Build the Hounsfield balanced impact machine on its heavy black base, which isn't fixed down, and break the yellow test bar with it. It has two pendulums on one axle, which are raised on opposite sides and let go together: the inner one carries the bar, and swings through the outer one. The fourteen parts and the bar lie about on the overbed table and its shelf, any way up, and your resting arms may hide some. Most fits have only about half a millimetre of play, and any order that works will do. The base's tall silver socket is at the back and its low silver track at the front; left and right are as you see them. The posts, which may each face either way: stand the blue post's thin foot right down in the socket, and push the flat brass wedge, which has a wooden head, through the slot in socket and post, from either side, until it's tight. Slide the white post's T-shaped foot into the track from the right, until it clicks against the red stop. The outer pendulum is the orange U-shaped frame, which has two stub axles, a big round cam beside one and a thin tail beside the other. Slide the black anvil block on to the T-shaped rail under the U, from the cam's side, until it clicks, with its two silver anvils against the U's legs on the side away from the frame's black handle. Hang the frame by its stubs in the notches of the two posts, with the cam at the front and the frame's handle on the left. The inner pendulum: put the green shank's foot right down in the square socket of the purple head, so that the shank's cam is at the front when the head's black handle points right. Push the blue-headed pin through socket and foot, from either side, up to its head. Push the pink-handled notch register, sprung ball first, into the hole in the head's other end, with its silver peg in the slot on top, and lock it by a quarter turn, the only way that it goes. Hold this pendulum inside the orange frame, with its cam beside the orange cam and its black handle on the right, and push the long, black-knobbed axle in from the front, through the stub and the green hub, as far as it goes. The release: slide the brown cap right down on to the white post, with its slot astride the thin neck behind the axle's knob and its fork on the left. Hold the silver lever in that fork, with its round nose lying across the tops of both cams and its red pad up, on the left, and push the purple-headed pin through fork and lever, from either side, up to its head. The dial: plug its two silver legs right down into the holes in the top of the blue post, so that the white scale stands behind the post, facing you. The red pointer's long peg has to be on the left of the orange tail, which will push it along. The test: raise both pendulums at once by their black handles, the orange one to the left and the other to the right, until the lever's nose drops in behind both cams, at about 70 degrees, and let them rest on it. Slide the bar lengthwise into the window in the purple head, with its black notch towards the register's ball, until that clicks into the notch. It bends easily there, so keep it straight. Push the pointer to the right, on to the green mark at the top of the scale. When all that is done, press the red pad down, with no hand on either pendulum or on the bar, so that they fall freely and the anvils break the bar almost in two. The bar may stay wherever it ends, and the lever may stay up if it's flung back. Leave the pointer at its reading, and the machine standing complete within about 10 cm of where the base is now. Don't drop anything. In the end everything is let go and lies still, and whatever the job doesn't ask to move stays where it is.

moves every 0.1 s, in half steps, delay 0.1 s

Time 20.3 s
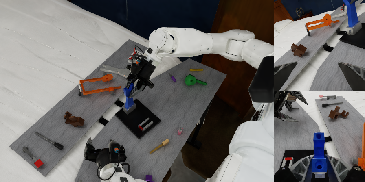C551 R495695400447571453433500575024e606654432 L470704353471541586590543510081e564699282

R516474520 L584454505470540495493e430490418
R512478517 L596478506466548495493e419480405
R507488509 L606506503463552492479
R502496504 L606512505465550492483
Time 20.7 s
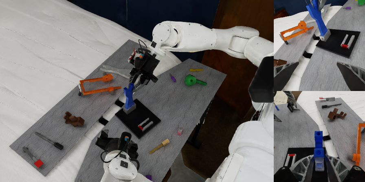C551 R498691403447571453434500575024e609652434 L488697353499560580590535474072e550696268

L606524503465550492481
L606534501463550490489e382422434
L602548500463550490494e389426466
L599560498463548492500
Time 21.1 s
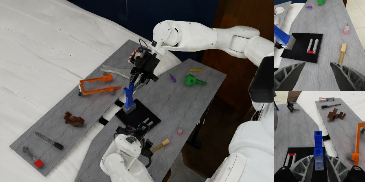C551 R498690403447571453434500575024e609652434 L513703354532578554573515433050e528684255

L580556500469538493500
L562548500477530494500e445470527
L532528499488516497500
L508510499496506500500
